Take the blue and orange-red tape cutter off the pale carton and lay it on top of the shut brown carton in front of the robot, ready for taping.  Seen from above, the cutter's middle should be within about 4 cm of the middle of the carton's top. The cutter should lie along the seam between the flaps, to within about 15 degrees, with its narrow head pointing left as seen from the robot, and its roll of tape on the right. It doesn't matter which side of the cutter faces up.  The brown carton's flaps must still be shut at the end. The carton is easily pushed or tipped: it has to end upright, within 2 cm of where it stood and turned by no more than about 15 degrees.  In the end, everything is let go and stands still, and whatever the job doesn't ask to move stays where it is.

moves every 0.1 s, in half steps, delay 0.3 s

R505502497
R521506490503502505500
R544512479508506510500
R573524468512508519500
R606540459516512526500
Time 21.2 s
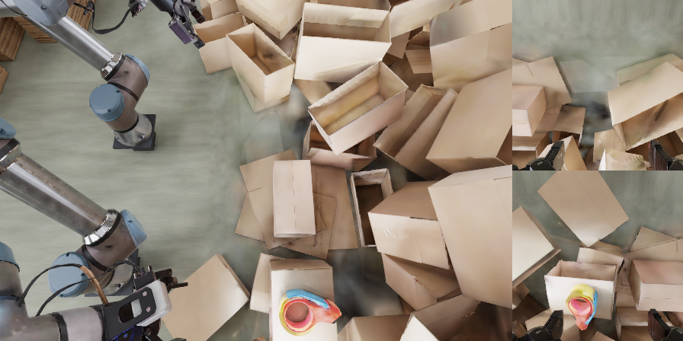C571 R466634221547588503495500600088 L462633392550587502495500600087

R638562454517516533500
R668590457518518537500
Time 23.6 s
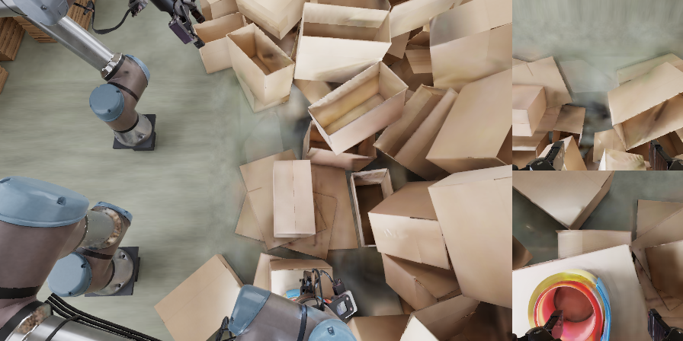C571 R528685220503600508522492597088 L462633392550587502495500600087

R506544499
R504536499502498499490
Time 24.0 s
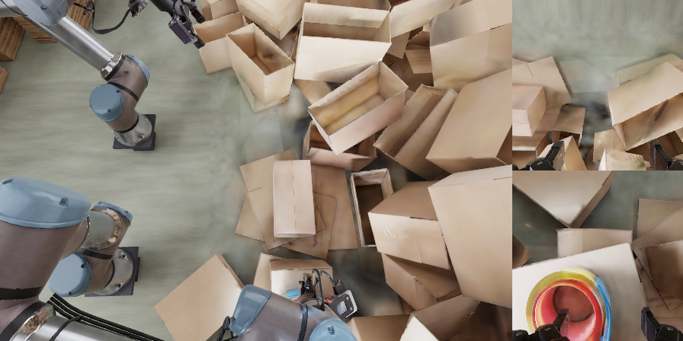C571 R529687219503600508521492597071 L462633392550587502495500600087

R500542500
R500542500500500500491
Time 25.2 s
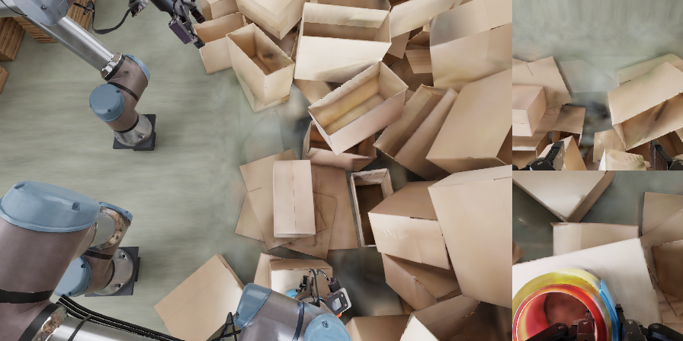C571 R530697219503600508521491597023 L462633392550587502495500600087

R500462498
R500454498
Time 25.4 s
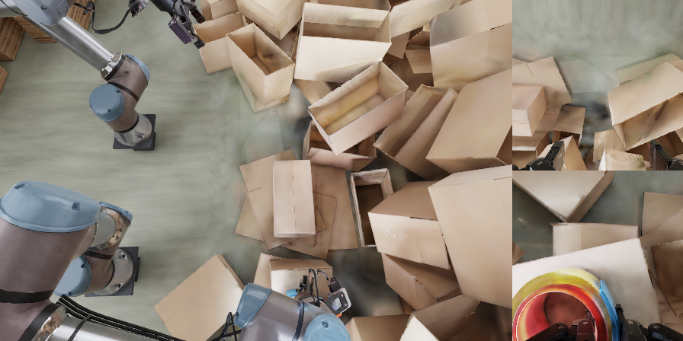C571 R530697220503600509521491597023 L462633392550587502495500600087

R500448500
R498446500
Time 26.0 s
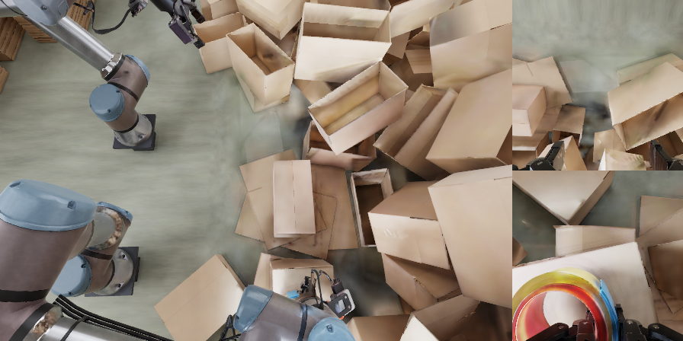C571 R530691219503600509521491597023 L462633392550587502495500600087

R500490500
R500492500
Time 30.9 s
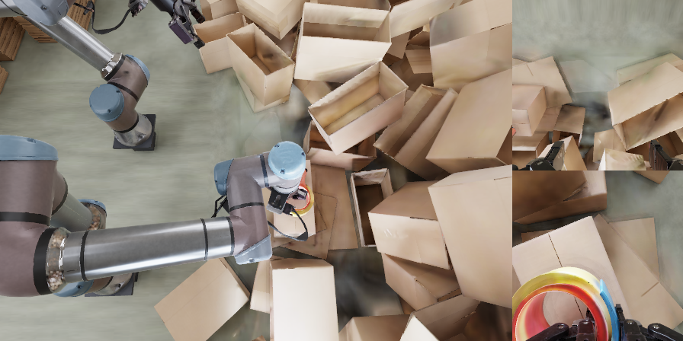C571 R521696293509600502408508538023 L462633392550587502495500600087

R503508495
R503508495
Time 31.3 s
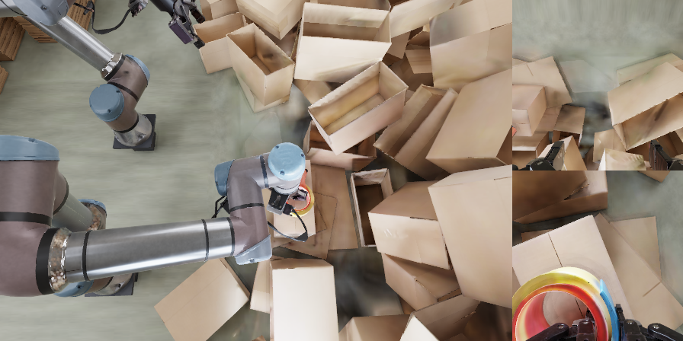C571 R522697293510600502408508538023 L462633392550587502495500600087

R503508497
R502508499
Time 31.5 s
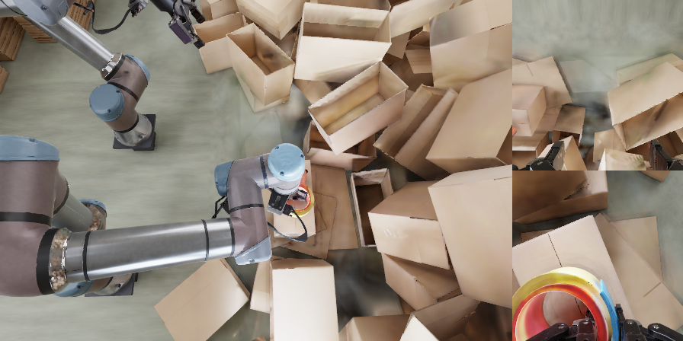C571 R522698293510599502408508538023 L462633392550587502495500600087

R502508499
R502506499
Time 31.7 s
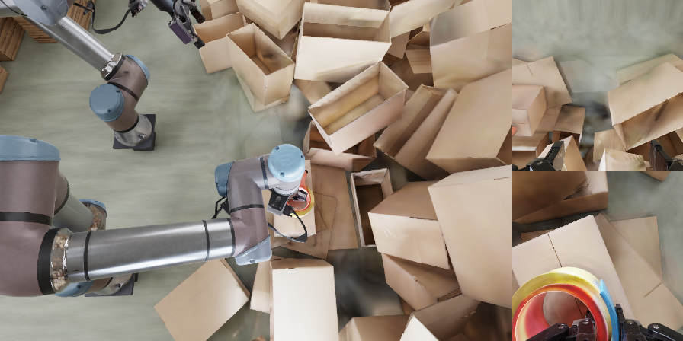C571 R522698293510599502408508538023 L462633392550587502495500600087

R500504498
R500504498
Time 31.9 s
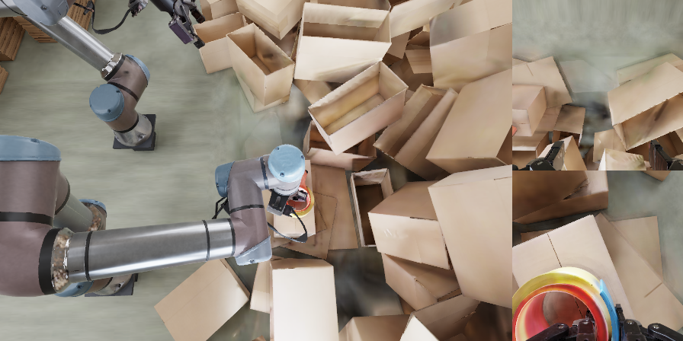C571 R522698293510599502408508538023 L462633392550587502495500600087

R500502498500500500540
R500502498500500500540
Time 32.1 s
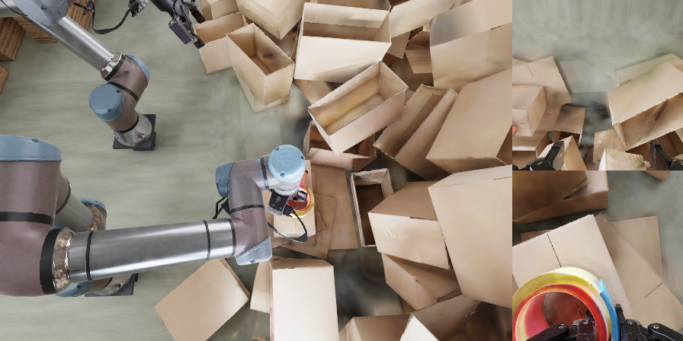C571 R522699293510599502408508538023 L462633392550587502495500600087

R500502498500500500540
R500502498500500500540
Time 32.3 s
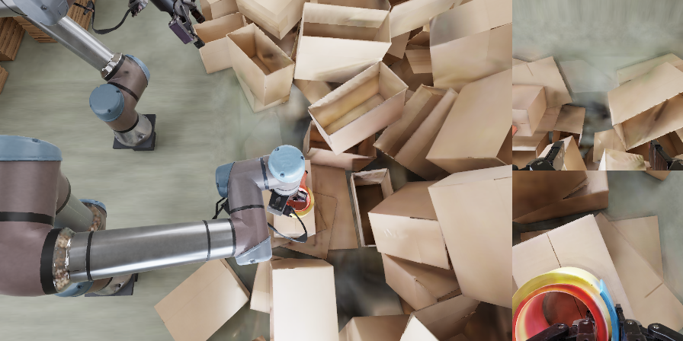C571 R522699293510599502408508538023 L462633392550587502495500600087

R500502498500502500537
R500502498500502500520
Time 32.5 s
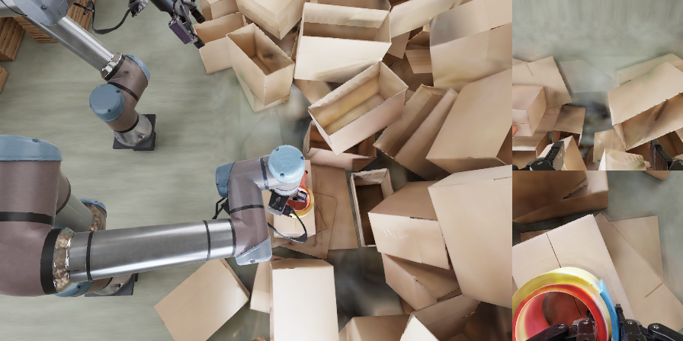C571 R522699293510599502408508538026 L462633392550587502495500600087

R500500498500502500505
hold
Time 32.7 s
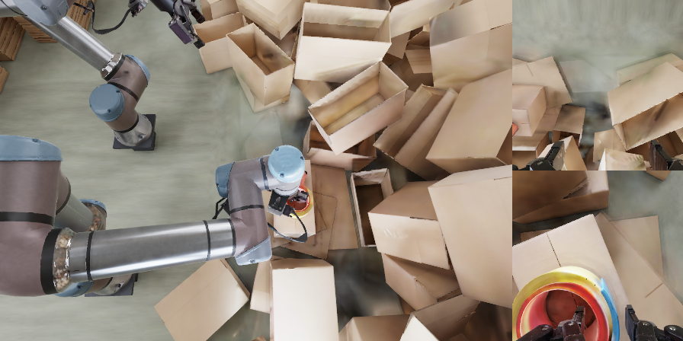C571 R522699293510599502408508538061 L462633392550587502495500600087

hold
hold
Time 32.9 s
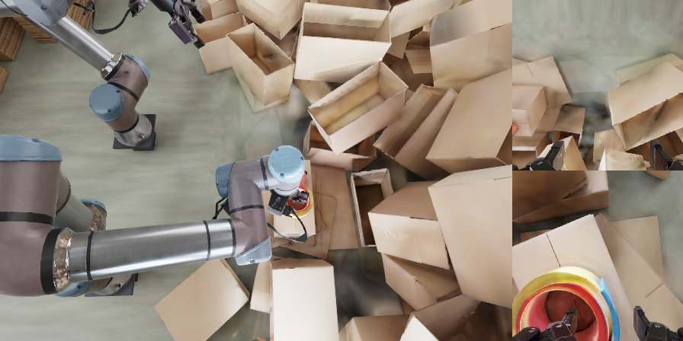C571 R522699293510599502408508539065 L462633392550587502495500600087

hold
R498456500
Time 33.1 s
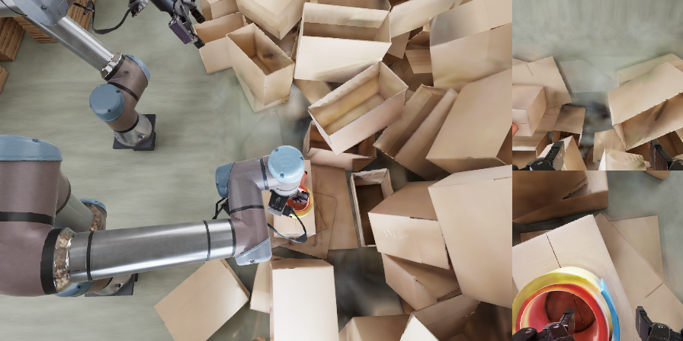C571 R522699293510599502408508539066 L462633392550587502495500600087

R485376501
R478332499
R478348499
R482388500
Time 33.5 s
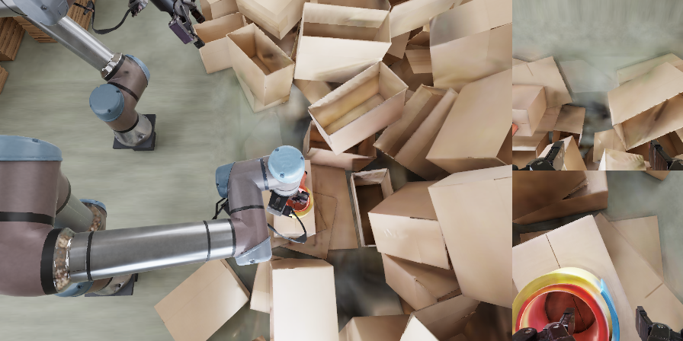C571 R522697293509600502408508539066 L462633392550587502495500600087

R487434501
R493464503
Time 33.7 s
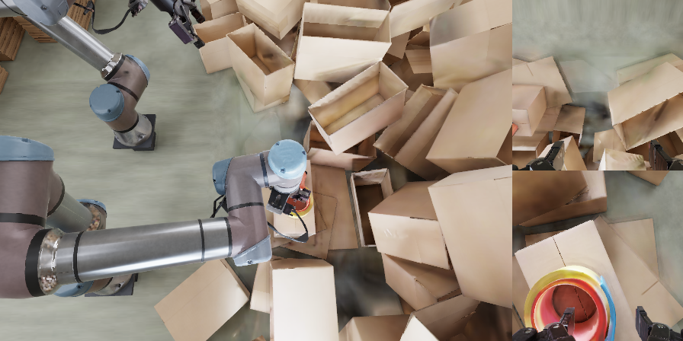C571 R521689293510600502408508539066 L462633392550587502495500600087

R495480503
R497488503
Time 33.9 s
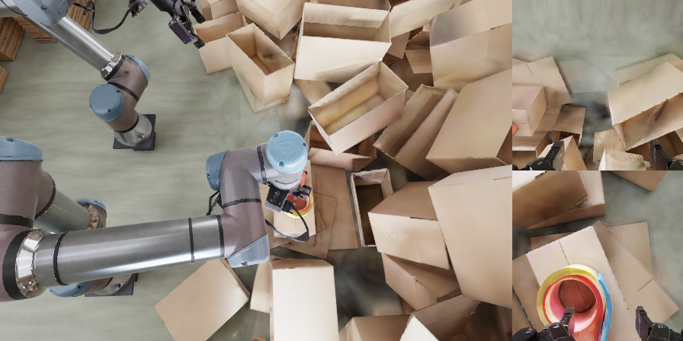C571 R520682292510600502408508539066 L462633392550587502495500600087

R500492502
R500496502
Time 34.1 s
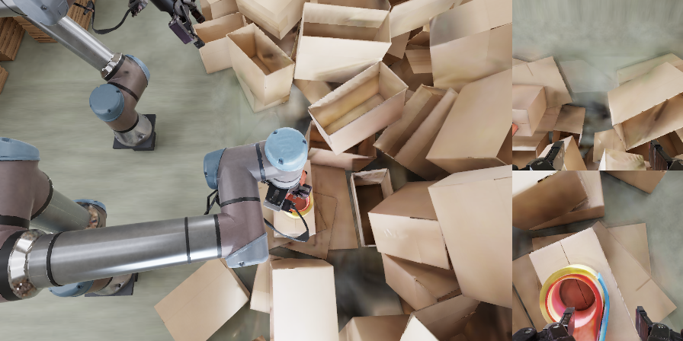C571 R519679292510600502408508539066 L462633392550587502495500600087

hold
hold
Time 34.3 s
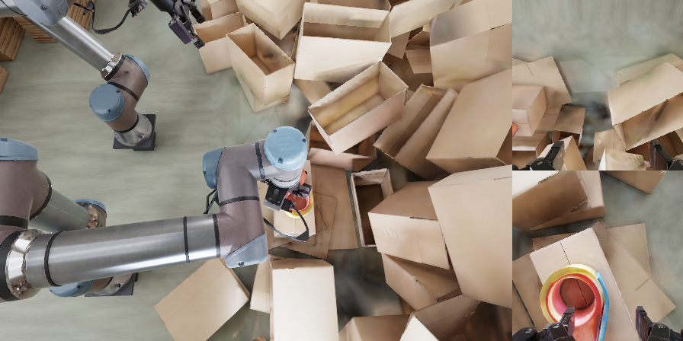C571 R519679292510600502408508539066 L462633392550587502495500600087

hold
hold
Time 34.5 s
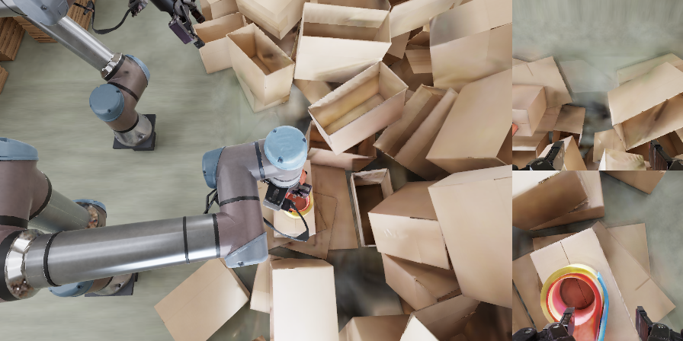C571 R519678292510600502408508539066 L462633392550587502495500600087

hold
hold
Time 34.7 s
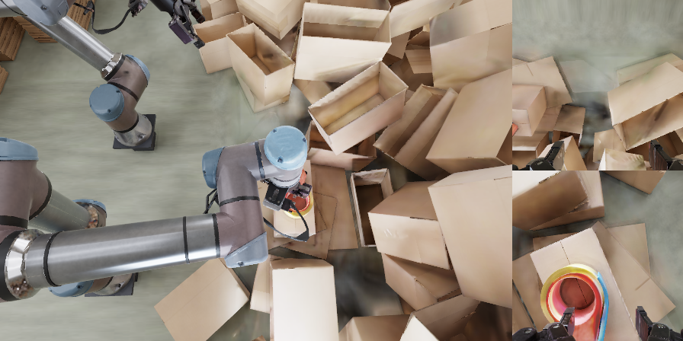C571 R519678292510600502408508539066 L462633392550587502495500600087

hold
hold
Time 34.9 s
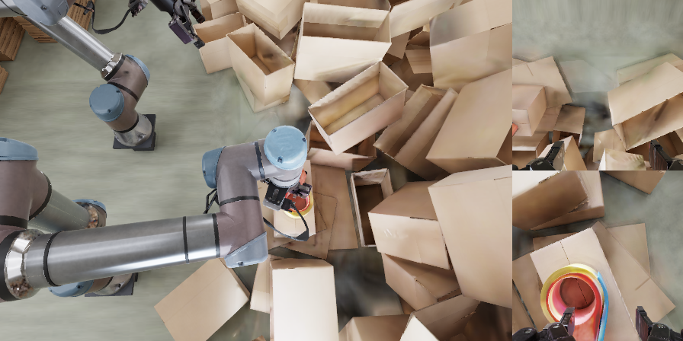C571 R519678293510600502408508539066 L462633392550587502495500600087

hold
hold
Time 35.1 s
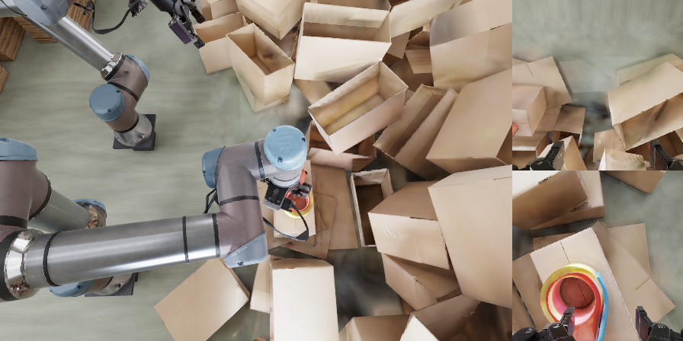C571 R519678293510599502408508539066 L462633392550587502495500600087

hold
hold
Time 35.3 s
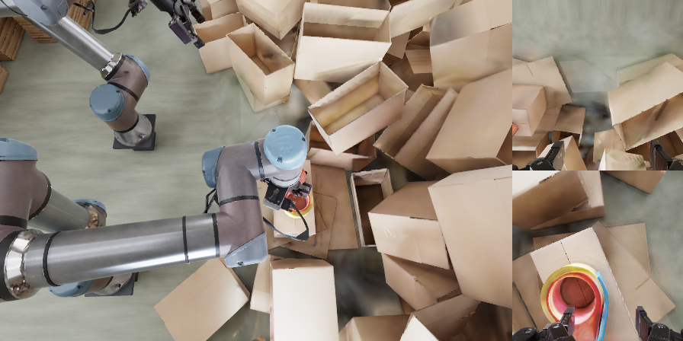C571 R519678293510599502408508539066 L462633392550587502495500600087

hold
hold
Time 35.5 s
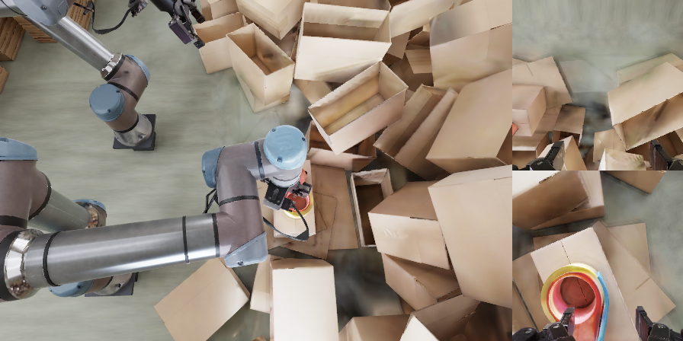C571 R519678293510599502408509539066 L462633392550587502495500600087

done
